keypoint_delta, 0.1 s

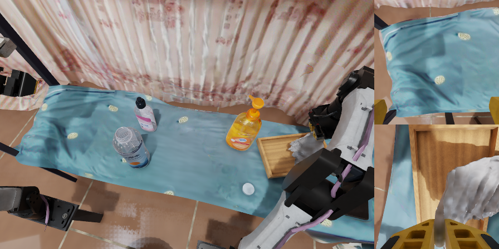R 416 560 281, 14 99 5, 14 3 -99, 8. L -457 400 348, 10 88 46, 97 1 -24, 94. Camera 702, 0 87 48, 100 0 0

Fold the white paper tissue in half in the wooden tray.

R492513529497500494494500511 L500500500
